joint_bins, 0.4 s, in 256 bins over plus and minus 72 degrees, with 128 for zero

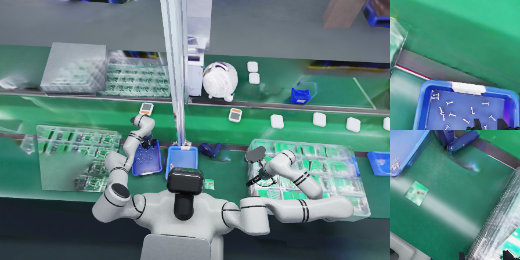R joints 10 47 -93 -126 -90 -85 187, 226 -311 179, 13 9 -99, 57 -82 0, 60. L joints -51 -105 86 58 154 94 -220, 436 252 47, 14 6 -99, 40 -91 0, 29. Camera -197 -40 1251, 54 3 -84, 8 -100 2

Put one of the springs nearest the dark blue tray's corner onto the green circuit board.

128 128 128 128 128 128 128 246 126 128 128 123 128 125 130 86
